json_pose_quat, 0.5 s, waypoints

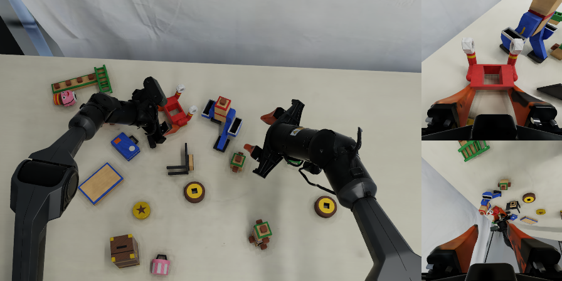R 396 -126 223, 50 45 -74, -84 46 -29, 63. L 545 97 21, 35 -62 -71, -87 -49 -1, 67. Camera -17 -42 989, 46 2 -89, 4 -100 0
{"right": {"position": [0.396, -0.126, 0.223], "rotation": [0.360, -0.516, 0.775, 0.052], "gripper": 0.063}, "left": {"position": [0.545, 0.097, 0.021], "rotation": [0.192, 0.795, -0.469, 0.332], "gripper": 0.067}}

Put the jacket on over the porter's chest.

{"right": {"position": [0.394, -0.132, 0.228], "rotation": [0.363, -0.510, 0.778, 0.049], "gripper": 0.064}, "left": {"position": [0.530, 0.011, 0.192], "rotation": [0.114, 0.868, -0.322, 0.361], "gripper": 0.026}}
